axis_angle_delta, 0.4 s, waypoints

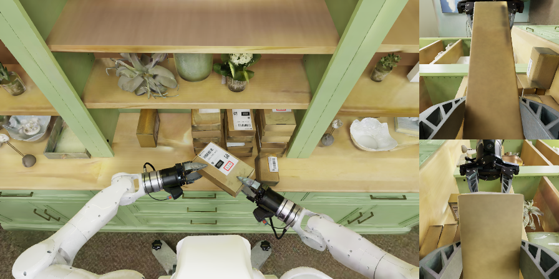R 383 -103 218, 59 81 0, 0 0 100, 48. L 430 28 219, 25 -97 0, 1 1 -100, 48. Camera -3 3 1085, 54 0 -84, -1 -100 -1

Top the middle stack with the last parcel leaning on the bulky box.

right position: -0.1 0.0 -0.1; rotation: -0.73 0.43 0.54 0.2; gripper: 0.3
left position: 0.0 0.0 0.1; rotation: -0.92 -0.17 -0.35 0.4; gripper: 7.6
